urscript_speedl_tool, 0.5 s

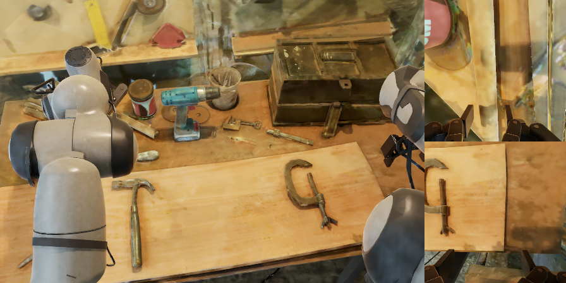R 469 813 547, 0 100 0, 99 0 16, 88. L -379 1023 916, -9 94 33, -54 23 -81, 45. Camera 1058, 0 80 60, 100 0 0

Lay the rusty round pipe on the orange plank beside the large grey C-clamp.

speedl(in_tool([0.000, 0.000, 0.000, 0.00, 0.00, 0.00]), a=5) # right
rq_move(0) # right
speedl(in_tool([-0.003, -0.001, 0.024, 0.00, 0.00, -0.01]), a=5) # left
rq_move(169) # left
